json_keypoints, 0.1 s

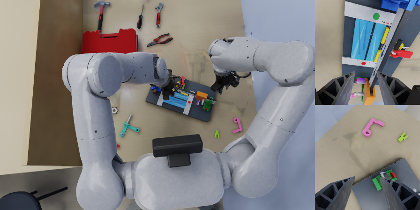R 339 -299 164, -28 -22 -93, -59 81 -2, 38. L 365 -73 148, -6 -41 -91, 98 -22 3, 33. Camera 22 50 1057, 30 -3 -95, -10 -99 0
{"right": {"points": [372.3, -271.9, 275.9, 355.6, -322.3, 164.5, 321.8, -275.5, 163.4]}, "left": {"points": [372.5, -24.7, 257.1, 390.8, -79.1, 148.5, 339.4, -67.7, 146.8]}}

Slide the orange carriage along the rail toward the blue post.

{"right": {"points": [367.7, -292.3, 266.3, 344.1, -351.2, 160.3, 307.7, -304.8, 158.9]}, "left": {"points": [370.5, -64.7, 255.6, 385.8, -119.6, 146.6, 334.1, -104.7, 145.1]}}
